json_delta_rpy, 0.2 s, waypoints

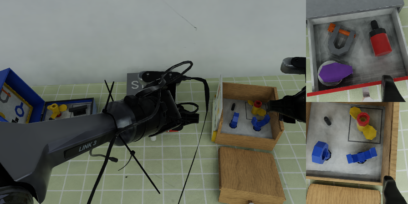R 375 -246 136, 46 -4 -89, -11 -99 -1, 29. L 407 25 100, 58 -7 -81, -12 -99 0, 30. Camera 24 42 581, 67 2 -74, -1 -100 -4

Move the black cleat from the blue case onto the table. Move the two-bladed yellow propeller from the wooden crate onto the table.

{"right": {"position": {"x": 3.0, "y": 1.4, "z": 0.6}, "rotation": {"roll": 0.1, "pitch": 0.0, "yaw": -0.4}, "grip": 0.30}, "left": {"position": {"x": 0.8, "y": 2.8, "z": -0.3}, "rotation": {"roll": 0.3, "pitch": 0.3, "yaw": -0.2}}}
